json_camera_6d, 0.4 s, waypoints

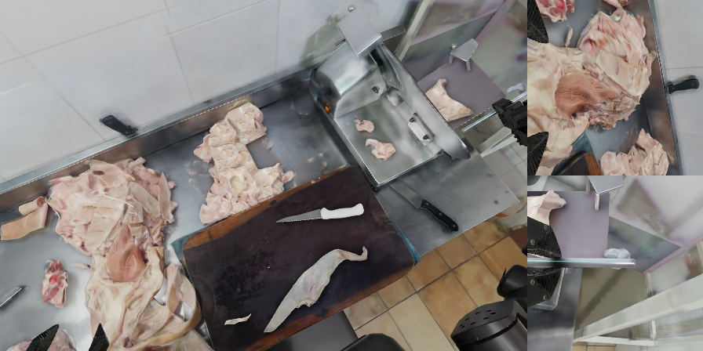R 631 -173 825, 22 -35 91, 61 78 15, 11. L -417 330 714, -1 -55 84, 100 -2 -1, 95. Camera 964, 0 -38 -93
{"right": {"position": [0.631, -0.173, 0.825], "rotation": [0.764, -0.517, -0.386, 0.606, 0.781, 0.152], "gripper": 0.011}, "left": {"position": [-0.417, 0.330, 0.714], "rotation": [-0.025, -0.836, -0.549, 1.000, -0.025, -0.008], "gripper": 0.095}}

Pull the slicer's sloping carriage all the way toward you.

{"right": {"position": [0.633, -0.170, 0.824], "rotation": [0.766, -0.515, -0.384, 0.602, 0.783, 0.152], "gripper": 0.008}, "left": {"position": [-0.417, 0.330, 0.714], "rotation": [-0.025, -0.836, -0.549, 1.000, -0.025, -0.008], "gripper": 0.095}}
